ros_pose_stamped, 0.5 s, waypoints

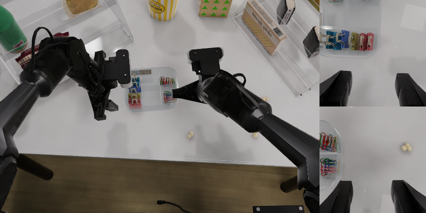R 343 -88 101, 42 5 -91, 12 -99 1, 39. L 318 130 111, 3 -30 -95, -99 -10 0, 45. Camera 7 6 850, 36 1 -93, 4 -100 0
right_pose: {position: {x: 0.3431, y: -0.0878, z: 0.1005}, orientation: {x: -0.974, y: -0.061, z: -0.216, w: 0.010}}
right_gripper: {position: 0.0385}
left_pose: {position: {x: 0.3178, y: 0.1302, z: 0.1109}, orientation: {x: 0.733, y: -0.663, z: 0.113, w: 0.103}}
left_gripper: {position: 0.0446}

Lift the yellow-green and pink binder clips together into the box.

right_pose: {position: {x: 0.3441, y: -0.0868, z: 0.0987}, orientation: {x: -0.974, y: -0.062, z: -0.217, w: 0.009}}
right_gripper: {position: 0.0395}
left_pose: {position: {x: 0.3179, y: 0.1302, z: 0.1109}, orientation: {x: 0.733, y: -0.663, z: 0.113, w: 0.102}}
left_gripper: {position: 0.0454}
